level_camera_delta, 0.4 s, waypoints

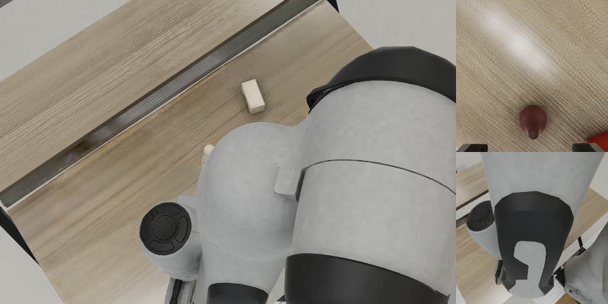R -52 992 136, 10 100 -2, 22 0 98, 56. Camera 1067, 0 95 33, 100 0 0

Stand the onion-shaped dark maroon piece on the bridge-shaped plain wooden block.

R504559501500500500502
